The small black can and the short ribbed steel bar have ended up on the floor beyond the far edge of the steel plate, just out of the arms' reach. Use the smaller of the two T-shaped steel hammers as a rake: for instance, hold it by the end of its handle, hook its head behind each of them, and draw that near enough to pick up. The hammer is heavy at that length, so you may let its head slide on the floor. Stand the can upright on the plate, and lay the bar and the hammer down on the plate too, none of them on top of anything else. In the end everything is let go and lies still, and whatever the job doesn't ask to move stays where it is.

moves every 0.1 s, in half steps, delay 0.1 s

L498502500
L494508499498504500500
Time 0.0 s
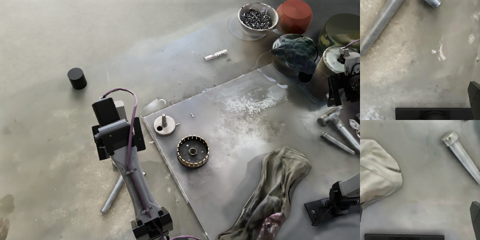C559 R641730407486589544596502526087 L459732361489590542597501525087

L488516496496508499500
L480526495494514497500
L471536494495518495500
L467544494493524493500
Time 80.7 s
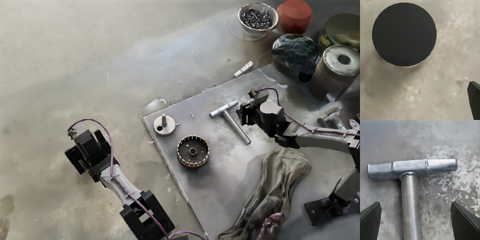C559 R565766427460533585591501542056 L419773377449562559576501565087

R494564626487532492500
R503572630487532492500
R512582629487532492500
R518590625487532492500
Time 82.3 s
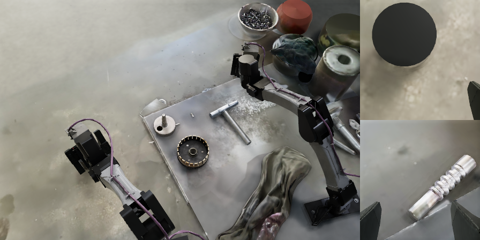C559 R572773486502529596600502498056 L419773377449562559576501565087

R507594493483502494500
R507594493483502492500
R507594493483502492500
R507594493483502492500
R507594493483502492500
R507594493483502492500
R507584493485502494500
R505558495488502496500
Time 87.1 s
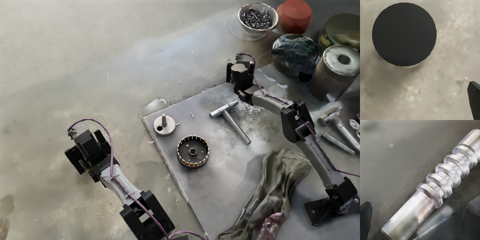C559 R575802498511531594599493491071 L419773377449562559576501565087

R500504502
R496510503500500498492
R491514505500500498492
R489520505500498498495
R488522502
R490522499
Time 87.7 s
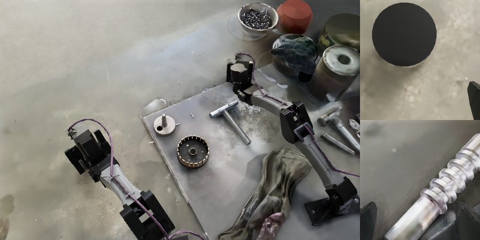C559 R574802499511530595599494490063 L419773377449562559576501565087

R486522496496498498485
R482522496496498499485
R482522496496498501460
R487520494498498502460
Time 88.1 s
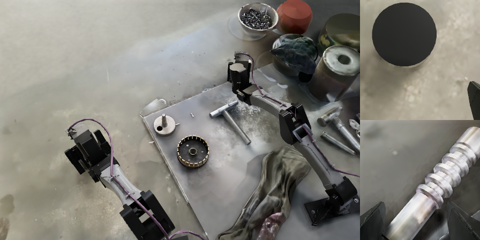C559 R574803500513530595599493489043 L419773377449562559576501565087

R489518494498496502463
R487516492498496502480
R487516492498496502480
R487516492498496500480
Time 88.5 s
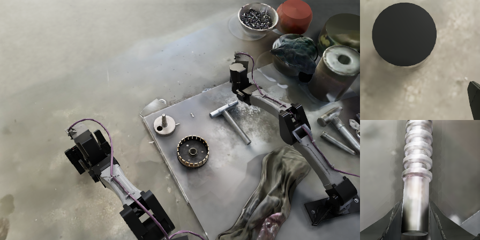C559 R574803500513530595599493489021 L419773377449562559576501565087

R487516492
R487518492
R487516492
R487518492
R489516493
R487516492
R489518493
R487518492
R487516492
R489518493
R487516492
R489518493
R487516492
R490508497496484501490
R494498499498470504490
R487500494494456501490
R485500490492446501490
R485500488494442501490
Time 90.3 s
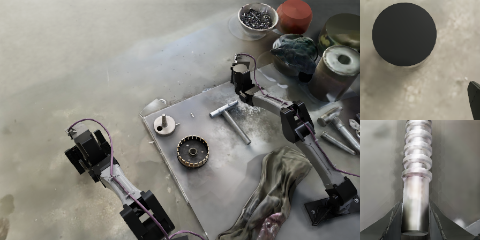C559 R573803500501528596600496500021 L419773377449562559576501565087

R484500484494438499490
R480502479492436499490
R479500475492436499490
R476500471494440499490
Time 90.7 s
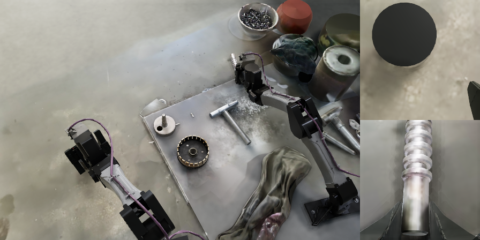C559 R574803501477529593597499524021 L419773377449562559576501565087

R472502466494444499490
R472502468494458499537
R470502468494470499537
R476500471496478499528
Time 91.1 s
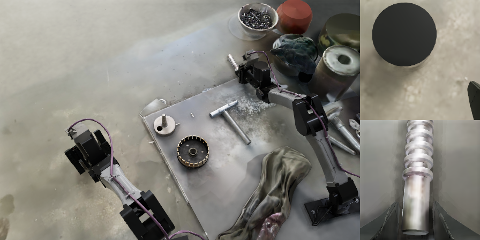C559 R574803501459529586590500543041 L419773377449562559576501565087

R483500476496486498500
R485500476494488499500
R485500478494490499500
R485500478494490499500
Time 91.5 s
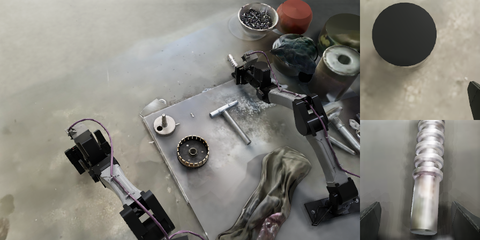C559 R573804500457529585589500545056 L419773377449562559576501565087

R477496493494494499500
R471492508492496497500
R469490518494498499500
R469490518500500500500
R472502513
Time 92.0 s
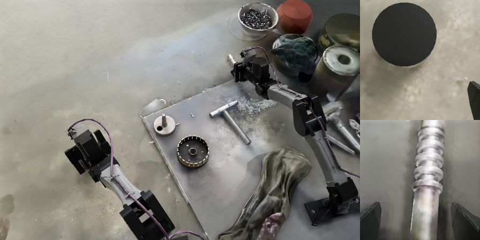C559 R572802503457533584589500545056 L419773377449562559576501565087

R473510509
R471512506
R473512505
R471510504
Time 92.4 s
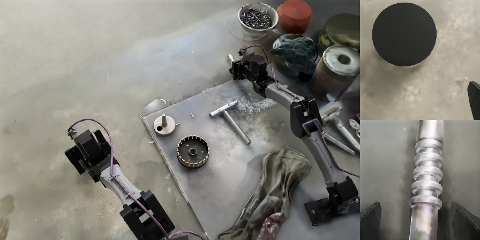C559 R571804506458534584590499544056 L419773377449562559576501565087

R471506504
R474508501
R476508497
R479508493
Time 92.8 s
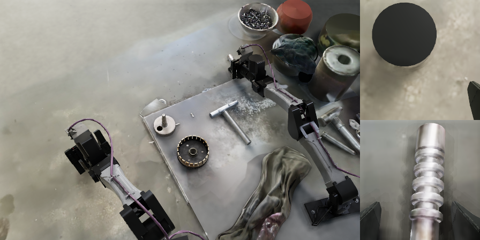C559 R569804508458533585590499544056 L419773377449562559576501565087

R479506489
R479508489
R479508489
R479508489
R479506489
R479506489
R479508489
R479508489
R479508489
R479508489
R479508489
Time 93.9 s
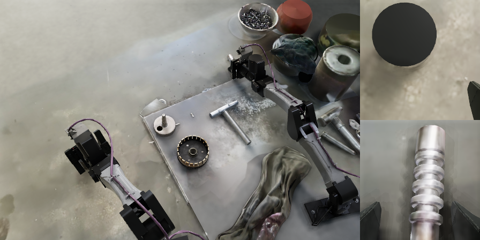C559 R569804509458533585590499544056 L419773377449562559576501565087

R481508490
R487506492
R493506495
R495506495
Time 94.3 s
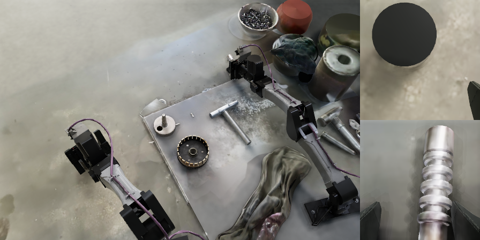C559 R567804508458533585589499545056 L419773377449562559576501565087

R495508495
R495508495
R495508495
R495506495
R495508495
R495506495
R495508495
R495506495
R500506502502500502491
R501506508505502505491
R501506508505504505495
R503506506502504502460
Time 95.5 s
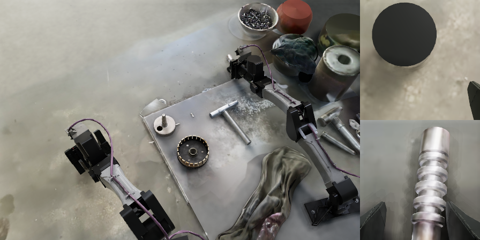C559 R567804508458531585590500545048 L419773377449562559576501565087

R504508502500502500460
R502506500500500500470
R502506500500500500474
R502506498500500500473
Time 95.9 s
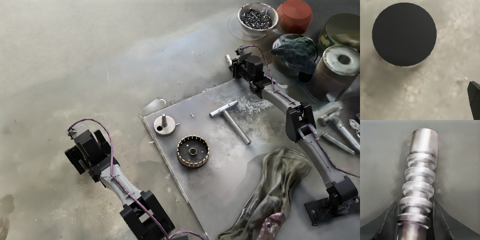C559 R567804509459529586590500543027 L419773377449562559576501565087

R500508498500498500473
R502496498
R502486496
R502486496
R504486497
R504486497
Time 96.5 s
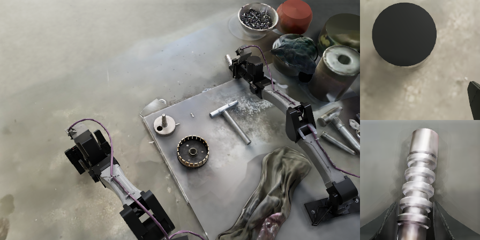C559 R567804509459529586590500543027 L419773377449562559576501565087

R504488497
R504486497
R504486497
R504486497
R504486497
R504486497
R504486499
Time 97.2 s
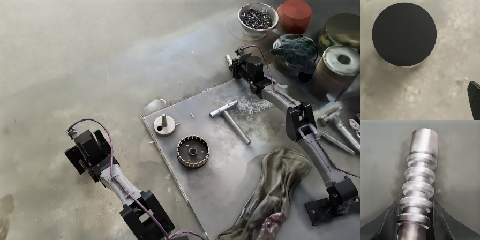C559 R567804509459529586590500543027 L419773377449562559576501565087

R502486500
R502486502
R502486502
R512458514507506505490
R525430525515512508490
R536390533523512511490
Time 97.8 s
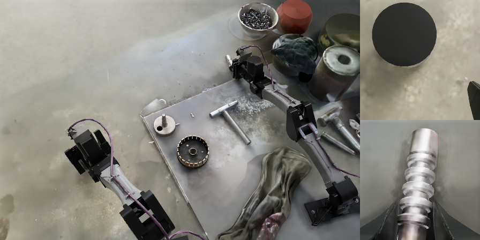C559 R568804509459529586590500543027 L419773377449562559576501565087

R543350540528514514490
R538352537526512514490
R532354536526510514490
R530334530527508512490
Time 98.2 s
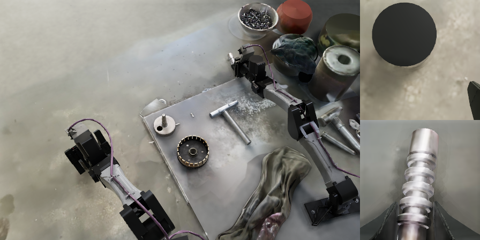C559 R571801510461526588591500540027 L419773377449562559576501565087

R521352523525506511490
R525330521525506511490
R521346521523506511490
R520362521523506509490
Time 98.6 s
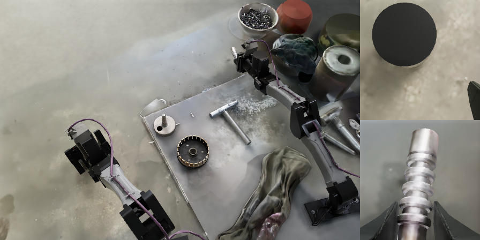C559 R572793512462523589592500539027 L419773377449562559576501565087

R518382518521506509490
R516396516519504509490
R514398516519504509490
R514398516519504509490
R514396516519504509490
R514396516519504509490
R514396516519504509490
R514396516519504509490
R514396516519504509490
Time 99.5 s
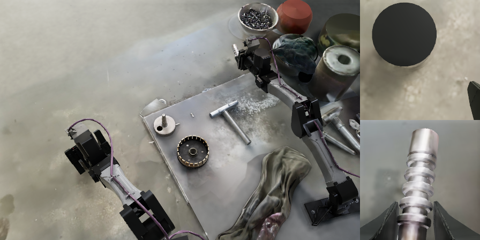C559 R573790512462522590592500539027 L419773377449562559576501565087

R512402516517504508490
R509420511515504506490
R503450506510502503490
R499476504506502503490
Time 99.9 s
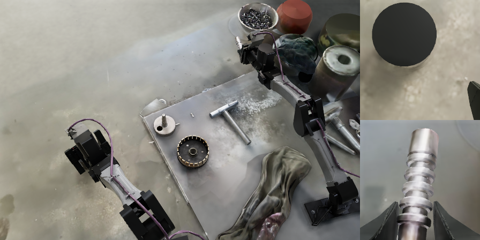C559 R575780514463515592593501537027 L419773377449562559576501565087

R498488502
R498490502
R498490502
R498490502
R496490501
R498490502
R496490501
R496490501
R496490501
R496490501
R507498475500498500490
R519506448496496498490
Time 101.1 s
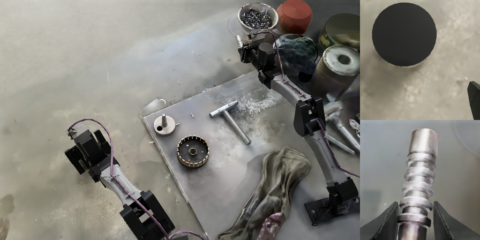C559 R575778514464514592593501536027 L419773377449562559576501565087

R528518425491496495490
R520516440493496495490
R524526439491496495490
R527542431487494494490
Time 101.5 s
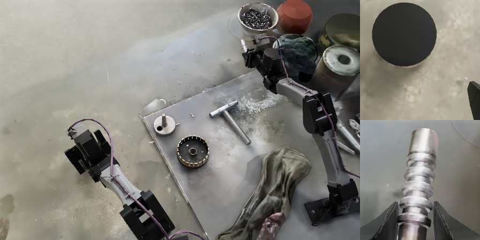C559 R579776505464514592593501536027 L419773377449562559576501565087

R531552419485494492490
R522542438489494494490
R522536436489492494490
R525536429489492494490
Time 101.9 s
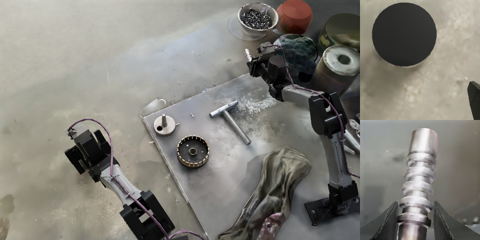C559 R584780494464520591593501537027 L419773377449562559576501565087

R531540417489492493490
R522534436491492495490
R520544436489492494490
R523556430489492493490
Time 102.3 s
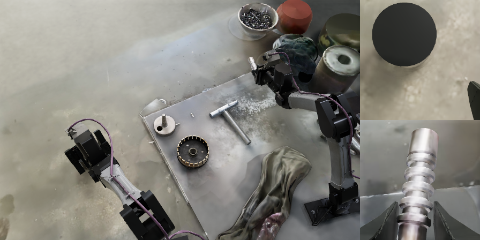C559 R589782483463523590593501538027 L419773377449562559576501565087

R529568419487492492490
R520558440489492493490
R519568448489492493490
R519576448493494495490
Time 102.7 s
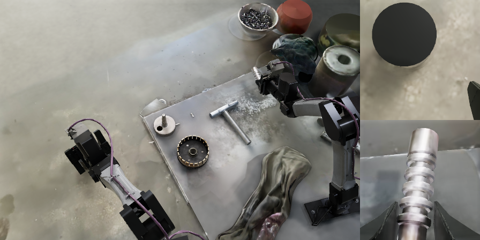C559 R592787474462526589592501539027 L419773377449562559576501565087

R517580448491494495490
R513586459489494493490
R508582473489494493490
R505588480491494493490
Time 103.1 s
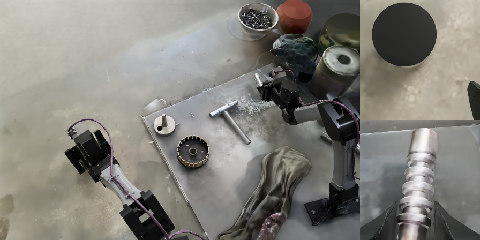C559 R595791469462525589592501539027 L419773377449562559576501565087

R505610478485494492490
R505618474481494490490
R506612472479494489490
R505590474483494492514
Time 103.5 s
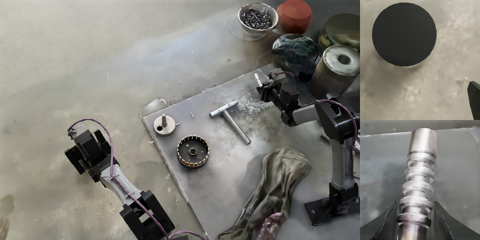C559 R594794470462523589592501539027 L419773377449562559576501565087

R505580476485494492510
R505582476485494492508
R505588474481494490500
R506588472481494490500
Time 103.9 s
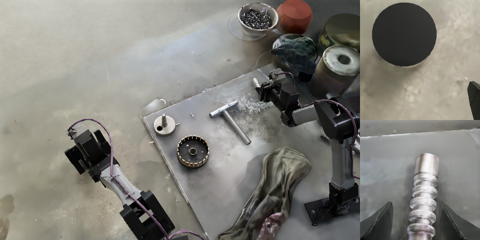C559 R594793470461521590592501539037 L419773377449562559576501565087

R506590472481494490500
R508590473481494490500
R508590473481494490500
R510552467479496489506
R511512461477496489506
R514472455475496489513
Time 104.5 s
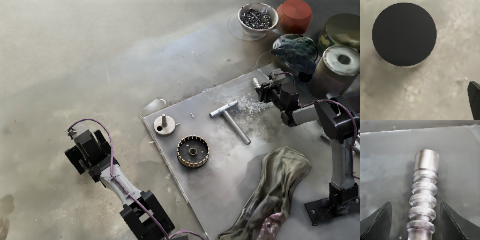C559 R595794469462525589592501539040 L419773377449562559576501565087

R514432457481496490510
R516432456477494489514
R516442456474494486509
R509476475481494490505
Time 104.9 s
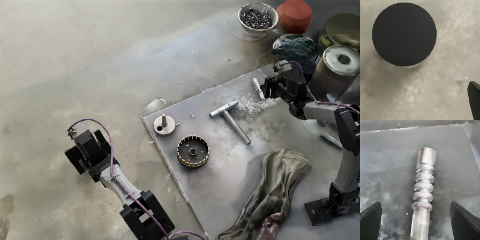C559 R598778462463537585592501539057 L419773377449562559576501565087

R501500492493494495500
R499538496491494495500
R499560492485494492500
R499560492485494492500
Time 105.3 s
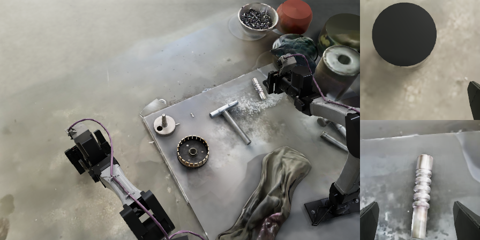C559 R598769461463536586592501539060 L419773377449562559576501565087

R499560492487494492500
R499558492487494492500
R499558492487494492500
R497558492487494494500
R499558492487494494500
R499558492487494494500
R499558492487496494500
R497558492487496494500
R500500500500500500500
hold
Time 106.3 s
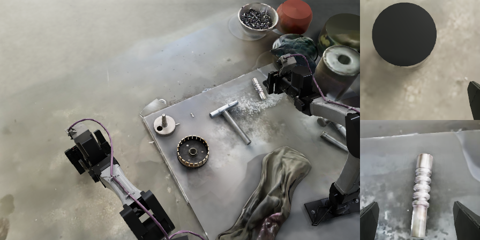C559 R598769461463537585592501539060 L419773377449562559576501565087

R500504500
R498524498494498497500
R498540500490498497500
R498544500490498497500
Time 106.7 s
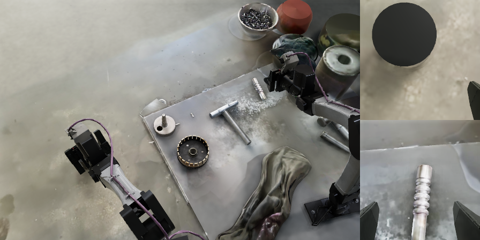C559 R598764461463532587592501539060 L419773377449562559576501565087

R498544500490498497500
R498544498490498497500
R498546498488498496500
R498546498489498494500
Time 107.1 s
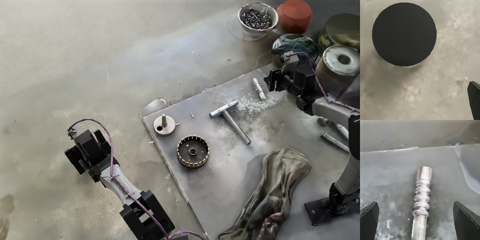C559 R598764461462532587592501539060 L419773377449562559576501565087

R498546498489498494500 L494528501
R498546498488498496500 L485558504
R498546498488498496500 L486586500
R498546498489498494500 L484608496491502493500
R498546498489498494500 L480604501493502495500
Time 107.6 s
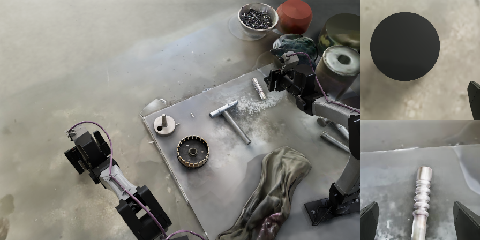C559 R598764461462532587592501539060 L416779379447559561576501565087

R498546498488498496500 L486572500494502497500
R498546498488498496500 L487564504493502495500
R498546498489498494500 L482554512496502498500
R498546498489498494500 L473550525
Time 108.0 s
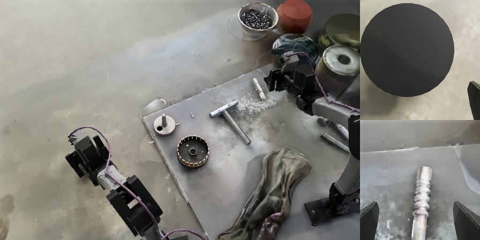C559 R598764461462532587592501539060 L414790381448561560576501565087

R498546498488498496500 L468540530
R498546498488498496500 L470514526
R498546498489498494500 L470502528
R498546498489498494500 L470500528
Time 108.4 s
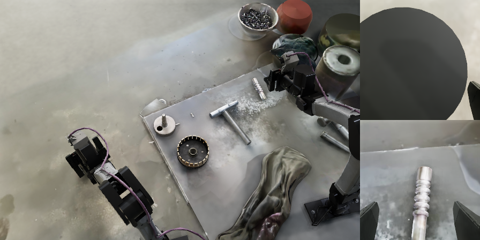C559 R598764461462532587592501539060 L411798384449563558576501565087

R498546498488498496500 L468506530
R498546498488498496500 L475506521
R498546498489498494500 L482500514
R498546498489498494500 L485492510
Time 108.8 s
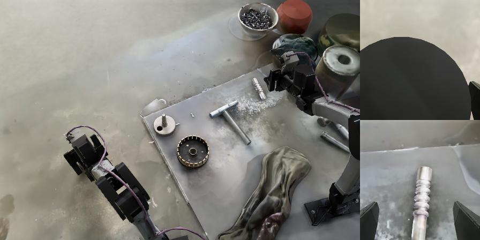C559 R598764461462532587592501539060 L408800387449563559576501565087

R498546498488498496500 L487492510502502502460
R498546498488498496500 L487492508502502502460
R498546498489498494500 L489494509502502502460
R498546498489498494500 L489494509502502502460
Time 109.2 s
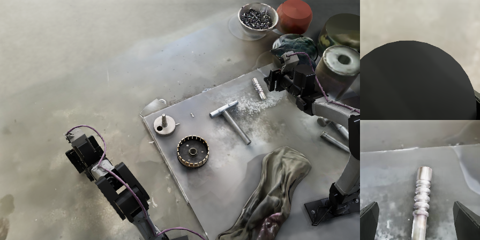C559 R598764461462532587592501539060 L408800387449563559576501565068

R498546498488498496500 L489494509502500502460
R498546498488498496500 L489494509502500502460
R498546498489498494500 L498484498
R498546498489498494500 L507474489
R498546498488498496500 L507474489
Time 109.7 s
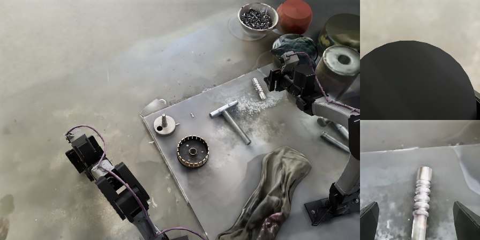C559 R598764461462532587592501539060 L408800387449563559576501565068

R498546498488498496500 L505474491
R498546498489498494500 L501474496
R498546498489498494500 L501474496
R498546498488498496500 L501476496
R498546498488498496500 L501476496
R498546498489498494500 L500476498
R498546498489498494500 L500476498
R498546498488498496500 L500476498
R498546498489498494500 L500476498
R498546498489498494500 L501476496
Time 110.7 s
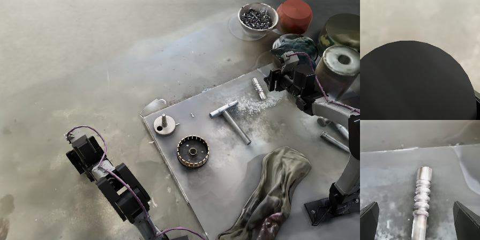C559 R598764461462532587592501539060 L409800386449564558576501565068

R498546498488498496500 L498476500
R498546498488498496500 L496476501
R498546498489498494500 L496478503
R498546498489498494500 L496478503
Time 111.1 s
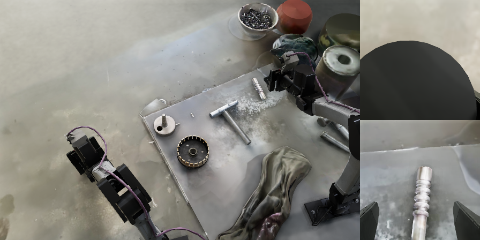C559 R598764461462532587592501539060 L410799385449564558576501565068

R498546498488498496500 L494478503
R498546498488498496500 L494478503
R498546498489498494500 L494480503
R498546498489498494500 L496478503
R498546498488498496500 L494478503
R498546498488498496500 L494478503
R498546498489498494500 L494478503
R498546498489498494500 L512434502504504502490
R498546498488498496500 L532390500504508502490
R498546498488498496500 L545358510509514507490
R498546498489498494500 L549342528517518512490
R498546498489498494500 L569362543517524510490
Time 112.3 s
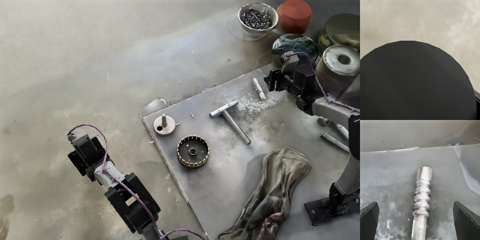C559 R598764461462532587592501539060 L416789380453568556577501564068

R498546498488498496500 L585386545513528508490
R498546498489498494500 L589420544511528506490
R498546498489498494500 L585438543509526505490
R498546498489498494500 L584452539509524505490
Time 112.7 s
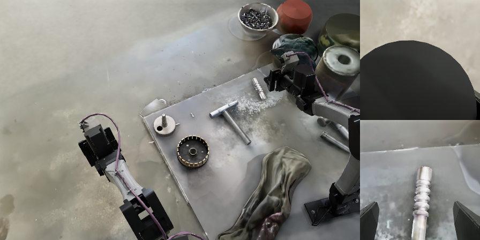C559 R598764461462532587592501539060 L430775384459565564585501553068

R498546498488498496500 L557466528506516503490
R498546498488498496500 L557474524506516503490
R498544498488498496500 L566484521504516501490
R498544498488500496500 L586484523504520501490
